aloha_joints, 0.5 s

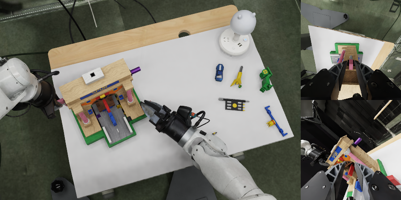R joints -102 -63 70 -81 68 -8 37, 407 -108 192, 81 59 4, 41 -51 -75, 25. L joints -13 -57 46 -78 118 -25 40, 475 147 240, 5 -24 -97, 98 20 0, 21. Camera 83 -37 1230, 31 -8 -95, -26 -96 0
[-0.227, -1.000, 0.808, -1.360, 2.053, -0.440, 0.695, 0.26, -1.787, -1.104, 1.216, -1.410, 1.191, -0.146, 0.638, 0.32]

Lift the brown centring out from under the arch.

[-0.227, -1.000, 0.808, -1.360, 2.053, -0.440, 0.695, 0.27, -1.706, -0.992, 1.148, -1.380, 0.957, -0.200, 0.684, 0.33]
